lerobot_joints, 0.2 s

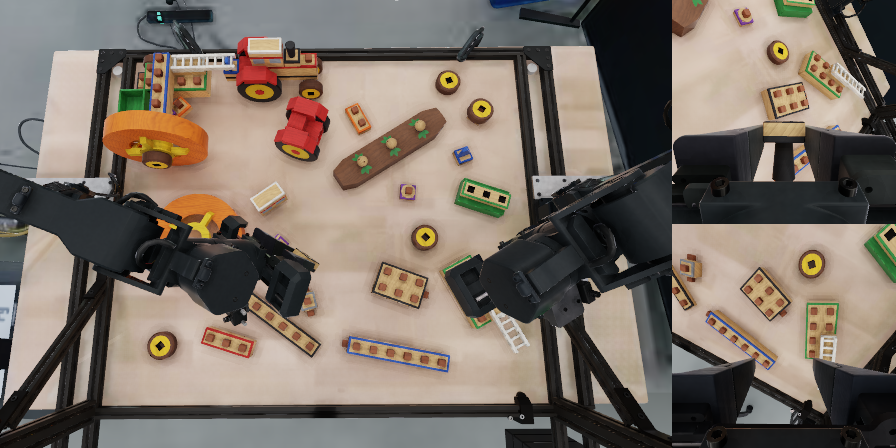R joints 30 81 89 -87 -1 -87, -128 -233 253, -10 15 -98, 45 -88 -18, 51. L joints -22 92 79 -35 -19 105, -109 30 227, 7 -70 -71, -52 -63 57, 31. Camera -172 -22 805, 20 0 -98, -1 -100 0
{"right_j1.pos": 30.2, "right_j2.pos": 80.9, "right_j3.pos": 88.5, "right_j4.pos": -86.6, "right_j5.pos": -0.8, "right_j6.pos": -87.0, "right_grip.pos": 64, "left_j1.pos": -21.6, "left_j2.pos": 92.5, "left_j3.pos": 78.8, "left_j4.pos": -34.7, "left_j5.pos": -19.2, "left_j6.pos": 105.4, "left_grip.pos": 38}

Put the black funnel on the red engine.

{"right_j1.pos": 30.2, "right_j2.pos": 80.9, "right_j3.pos": 88.5, "right_j4.pos": -86.6, "right_j5.pos": -0.8, "right_j6.pos": -87.0, "right_grip.pos": 65, "left_j1.pos": -23.1, "left_j2.pos": 90.5, "left_j3.pos": 79.8, "left_j4.pos": -36.6, "left_j5.pos": -20.0, "left_j6.pos": 100.2, "left_grip.pos": 0}
